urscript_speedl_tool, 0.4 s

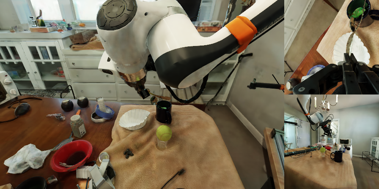R -13 257 471, 8 76 65, 51 53 -68, 5. Camera 511, -1 51 86, 100 1 0

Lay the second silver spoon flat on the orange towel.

speedl(in_tool([-0.107, 0.180, -0.075, 0.38, -0.08, -1.35]), a=5)
rq_move(255)
